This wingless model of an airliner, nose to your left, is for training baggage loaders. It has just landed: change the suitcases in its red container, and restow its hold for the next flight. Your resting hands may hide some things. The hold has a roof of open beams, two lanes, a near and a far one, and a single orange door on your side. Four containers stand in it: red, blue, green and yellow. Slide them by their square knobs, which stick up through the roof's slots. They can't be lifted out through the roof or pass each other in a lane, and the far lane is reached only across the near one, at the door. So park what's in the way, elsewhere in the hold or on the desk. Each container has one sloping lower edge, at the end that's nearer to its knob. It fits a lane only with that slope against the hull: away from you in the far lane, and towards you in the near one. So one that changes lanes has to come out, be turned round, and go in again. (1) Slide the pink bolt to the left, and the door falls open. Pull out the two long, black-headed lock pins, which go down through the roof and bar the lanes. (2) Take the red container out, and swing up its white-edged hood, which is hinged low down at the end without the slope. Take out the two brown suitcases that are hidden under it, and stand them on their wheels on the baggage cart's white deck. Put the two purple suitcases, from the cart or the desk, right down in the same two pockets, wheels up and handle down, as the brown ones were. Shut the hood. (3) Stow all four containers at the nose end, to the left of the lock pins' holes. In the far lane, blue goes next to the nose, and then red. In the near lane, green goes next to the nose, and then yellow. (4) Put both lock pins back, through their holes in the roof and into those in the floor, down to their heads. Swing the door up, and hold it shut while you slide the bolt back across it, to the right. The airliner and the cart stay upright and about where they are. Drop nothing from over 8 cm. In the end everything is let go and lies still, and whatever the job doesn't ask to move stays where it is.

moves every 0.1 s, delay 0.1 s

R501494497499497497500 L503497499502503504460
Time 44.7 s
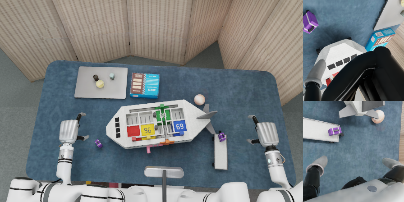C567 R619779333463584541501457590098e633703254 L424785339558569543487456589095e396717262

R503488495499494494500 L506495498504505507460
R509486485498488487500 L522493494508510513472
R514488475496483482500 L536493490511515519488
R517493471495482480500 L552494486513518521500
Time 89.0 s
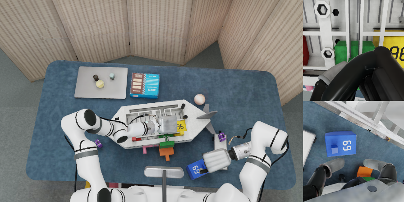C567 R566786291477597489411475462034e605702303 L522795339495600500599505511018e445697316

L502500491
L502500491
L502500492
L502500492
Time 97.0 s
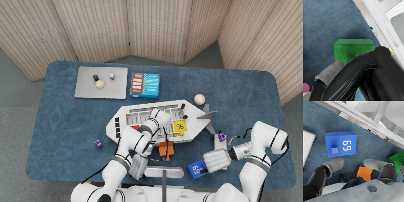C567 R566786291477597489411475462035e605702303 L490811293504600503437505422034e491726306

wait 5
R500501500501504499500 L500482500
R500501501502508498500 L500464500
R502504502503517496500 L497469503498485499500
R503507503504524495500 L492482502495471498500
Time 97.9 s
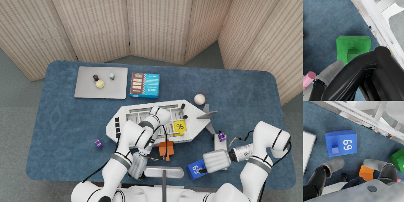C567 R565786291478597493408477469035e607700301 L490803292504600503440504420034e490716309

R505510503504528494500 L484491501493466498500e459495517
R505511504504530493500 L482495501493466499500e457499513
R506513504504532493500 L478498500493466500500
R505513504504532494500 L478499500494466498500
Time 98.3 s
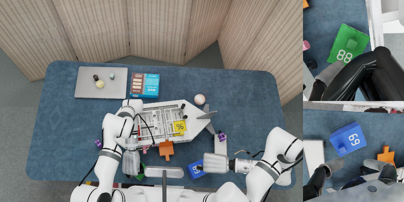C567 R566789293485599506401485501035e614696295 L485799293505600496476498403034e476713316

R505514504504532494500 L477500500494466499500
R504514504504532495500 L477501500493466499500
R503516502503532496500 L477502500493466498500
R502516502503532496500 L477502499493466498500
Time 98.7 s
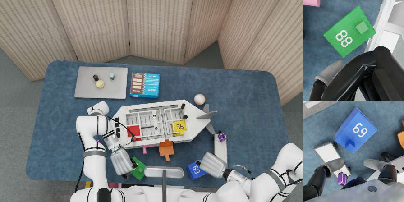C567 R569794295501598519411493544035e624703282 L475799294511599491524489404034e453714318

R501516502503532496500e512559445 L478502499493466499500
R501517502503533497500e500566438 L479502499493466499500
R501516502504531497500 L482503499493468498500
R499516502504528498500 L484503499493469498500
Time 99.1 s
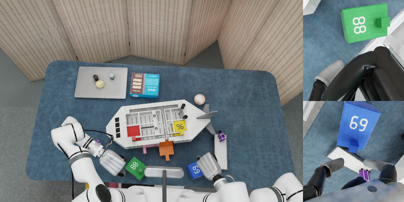C567 R571802297522595521442496581035e627730259 L466800294519597488570478432034e430718310

R498515501502518500500 L491501499495477499500
R498514500501510500500 L495501500497485500500
R501507501501504499500 L499500501499493500500
hold
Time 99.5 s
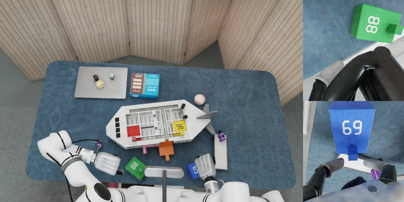C567 R571808297529594518461494592035e619745247 L462800293523597488586474456034e420720304

hold
hold
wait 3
R500506500
R500511500
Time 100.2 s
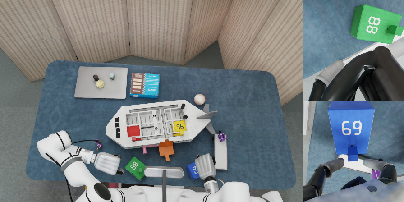C567 R571808297529594518462494592035e618746246 L462800293523597488586474457034e420719303

R500513500
R500513500
R499508500500500500463
R499503500500500500463
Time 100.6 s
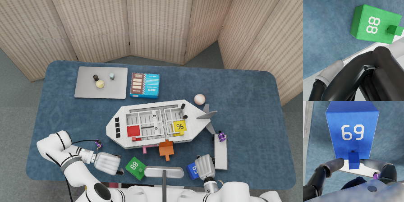C567 R572813297529594519462493592025e617747246 L462800293523597488586474457034e420719303

R499501500500500501488
R499500500500500501487
R499500500500500500487
hold
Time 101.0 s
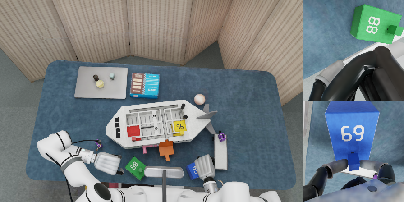C567 R572813297528594519463493592017e617748246 L462800294523597488586474457034e420719303

hold
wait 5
R500492500499498500490
R499484500499496500490
R487480503500484500490
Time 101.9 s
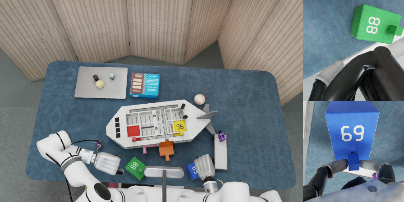C567 R571811297528594518461494592017e618746248 L462800294523597488586474457034e420719303

R474481504501473500490
R462483507501467500490
R455485509501465500490
R451487511501464500490
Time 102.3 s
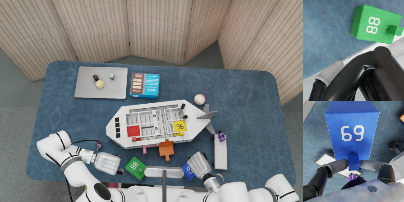C567 R561805300520594526434493575017e624737260 L462800294523597488586474457034e420719303

R450489512501464499490
R451490515501465499490
R451490517502465499490
R459493521503467499490
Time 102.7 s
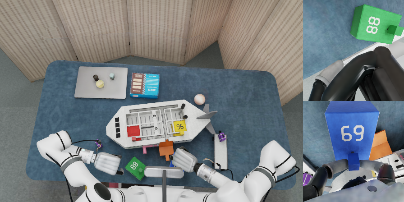C567 R537800306501595531404492528017e616719290 L462800294523597488586474457034e420719303

R464494522503468500490
R479496523504478499490
R490496521505488499490
R498498511502495499490
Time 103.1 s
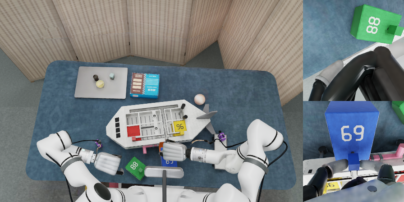C567 R525798315489594531401492492017e603705305 L462800294523597488586474457034e420719303

R500498504
hold
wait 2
R501500503
R500500505501499500490
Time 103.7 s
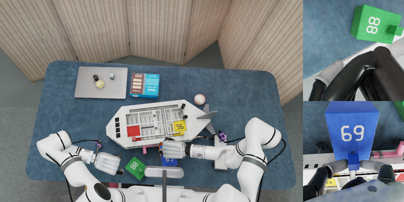C567 R525798316489594532401492489017e601704306 L462800294523597488586474457034e420719303

R500500508
R499500507
R498500507
R498499507
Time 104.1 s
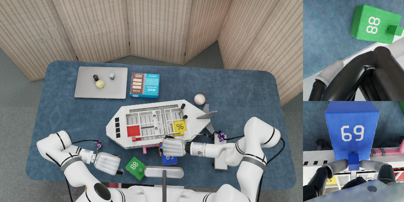C567 R525798319489594533401493488017e600703306 L462800294523597488586474457034e420719303

R498499505
R498498506
R498498507
R497498508
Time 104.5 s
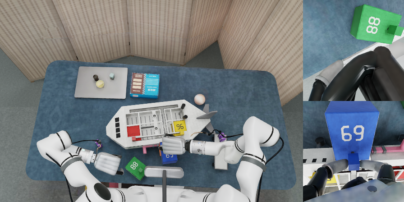C567 R525798321489594532401493488017e599703307 L462800294523597488586474457034e420719303

R498498506
R498498505
R498499507
R498499508
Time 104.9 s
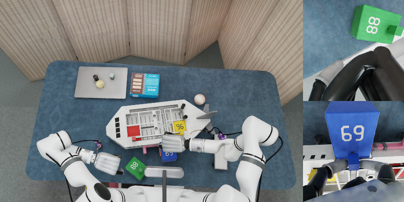C567 R525798323489594532401493488017e598702307 L462800294523597488586474457035e420719303

R497499508
R497499508
R498499508
R498499507
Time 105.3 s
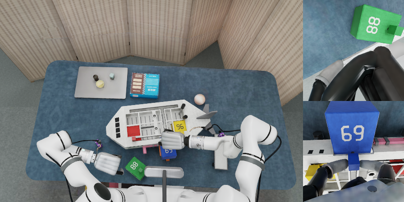C567 R524798327489594532401493488017e597702308 L462800294523597488586474457035e420719303

R497499507
R497499508
R498499508
R498499507
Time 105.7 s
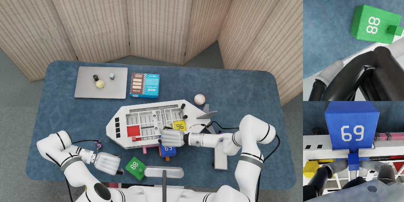C567 R524797330489594532401493488017e596702308 L462800294523597488586474457035e420719303

R498500504
R498500505
R498500506
R498499508
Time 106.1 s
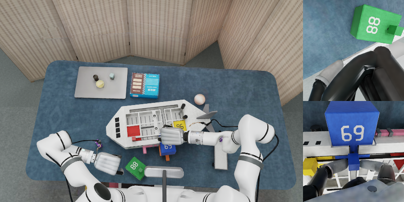C567 R524798332489594532401493488017e595702309 L462800294523597488586474457035e420719303

R498499508
R498500507
R498500506
R498500507
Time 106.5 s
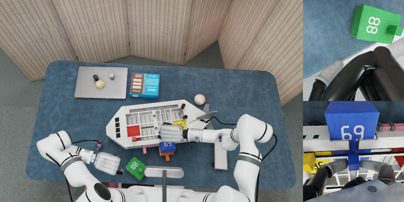C567 R524797335489594533401493488017e594702309 L462800294523597488586474457035e420719303

R498500508
R498500507
R498500507
R498500505
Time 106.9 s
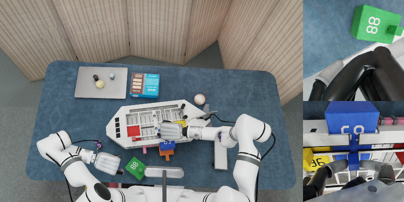C567 R523797337489594533401493488017e593702310 L462800294523597488586474457035e420719303

R498500505
R498500506
R498500507
R498500507
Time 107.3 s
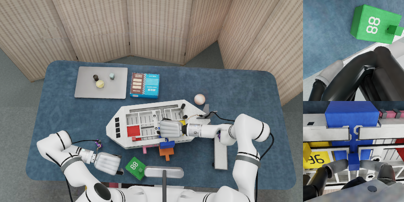C567 R523797340489594533401493488017e591703310 L462800294523597488586474457035e420719303

R498500507
R498500507
R498500506
R498500506
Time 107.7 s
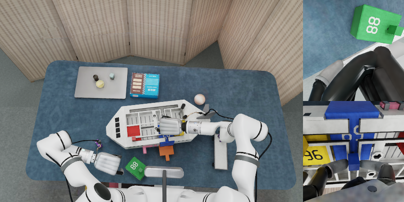C567 R522797343489594533401493488017e590703311 L462800294523597488586474457035e420719303

R498500507
R498500507
R498500506
R498500506
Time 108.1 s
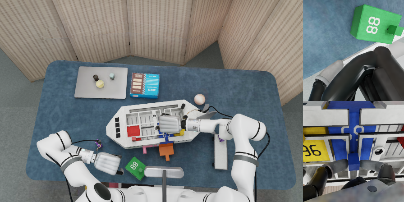C567 R522797346489594533401493488017e589704311 L462800294523597488586474457035e420719303

R498500507
R498500507
R498500506
R498500506
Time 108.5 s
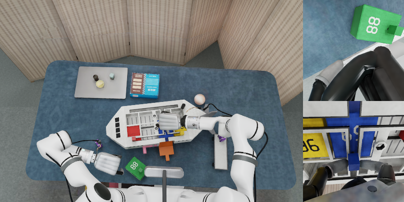C567 R522797349489594533401493488017e588705312 L462800294523597488586474457035e420719303

R498500506
R498500507
R498500507
R498500507
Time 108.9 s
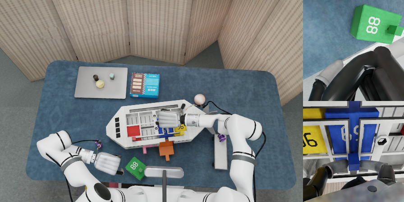C567 R521797352489594533401493488017e587706312 L462800294523597488586474457035e420719303

R498500506
R498500506
R498500506
R498500507
